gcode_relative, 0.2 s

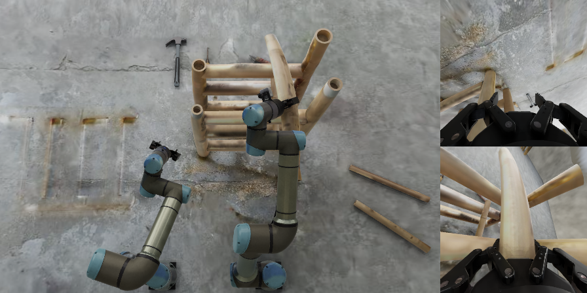R 694 -308 640, 48 -59 -66, 5 -73 69, 77. L 607 238 307, 53 -8 -84, 41 89 17, 88. Camera 2 3 2158, 31 -1 -95, 0 -100 1

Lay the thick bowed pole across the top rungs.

T1 G91 G1 X31.1 Y-12.1 Z-16.3 A-2.3 B-0.8 C-3.5 S36.4
T2 G91 G1 X0.0 Y0.0 Z0.0 A0.0 B0.0 C0.0 S87.5
